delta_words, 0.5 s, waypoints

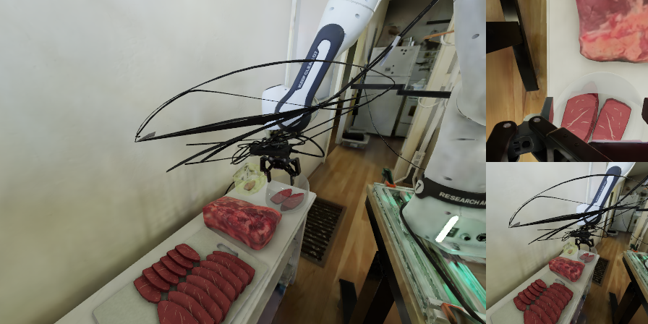R 148 376 644, 15 99 -8, -84 16 52, 88. Camera 523, 0 41 91, 100 -1 0

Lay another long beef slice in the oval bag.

R left 102 up 3 near 152 tipaway 1 ccw 29 tipright 2
